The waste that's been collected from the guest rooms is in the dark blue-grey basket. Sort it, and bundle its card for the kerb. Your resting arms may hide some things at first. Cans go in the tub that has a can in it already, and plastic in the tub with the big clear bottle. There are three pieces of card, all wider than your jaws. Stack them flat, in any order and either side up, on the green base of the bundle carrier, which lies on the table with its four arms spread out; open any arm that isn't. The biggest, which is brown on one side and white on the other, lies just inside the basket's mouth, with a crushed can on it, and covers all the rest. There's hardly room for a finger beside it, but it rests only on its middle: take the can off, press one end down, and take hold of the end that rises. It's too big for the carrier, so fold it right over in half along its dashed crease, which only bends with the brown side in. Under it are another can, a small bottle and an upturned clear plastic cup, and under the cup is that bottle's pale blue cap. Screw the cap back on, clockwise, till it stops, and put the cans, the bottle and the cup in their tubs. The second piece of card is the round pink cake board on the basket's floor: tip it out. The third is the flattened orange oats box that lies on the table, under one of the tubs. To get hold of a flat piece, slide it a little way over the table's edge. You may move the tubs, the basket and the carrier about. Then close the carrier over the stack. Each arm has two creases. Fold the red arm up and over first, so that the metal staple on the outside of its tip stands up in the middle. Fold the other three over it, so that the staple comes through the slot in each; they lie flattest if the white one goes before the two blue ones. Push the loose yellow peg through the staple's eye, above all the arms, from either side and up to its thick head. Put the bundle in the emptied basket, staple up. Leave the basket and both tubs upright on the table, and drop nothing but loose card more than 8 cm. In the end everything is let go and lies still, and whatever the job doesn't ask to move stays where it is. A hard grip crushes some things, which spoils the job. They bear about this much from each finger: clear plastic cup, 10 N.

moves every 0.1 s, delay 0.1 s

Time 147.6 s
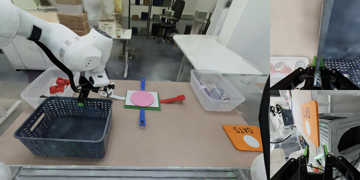C538 R673635333409542502542591498040e647531322 L443616368462592492501492400005e418507273

L499503502
L499501502
L499501502
L499501502
L499501502
L499501502
L499501502
hold
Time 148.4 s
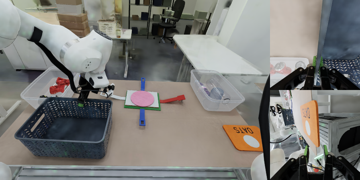C538 R673635333409542502542591498040e647531322 L442617368462592492501492400005e418507274

hold
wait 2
R492504503500498500500
R485508505500496500500
R487508504500497500500
R490506501
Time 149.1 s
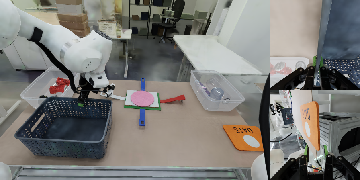C538 R670637335409542499542591500040e645531323 L442617368462592492501492400005e418507274

R492504499
R490505500
R492504501
R495503501
R495503500
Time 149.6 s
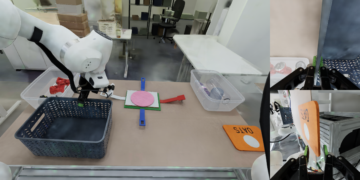C538 R665639334409542499542591500040e643530323 L442617368462592492501492400005e418507274

R494503500
R493503500
R493503501
R495503501
R498502501
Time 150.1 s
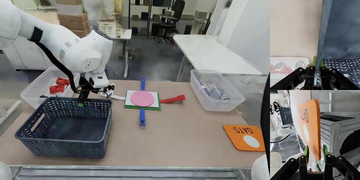C538 R662641334409542499542591500040e642529323 L442617368462592492501492400005e418507274

hold
hold
hold
R501500500500499500460
R501500500500499500460
R500500499500500500463
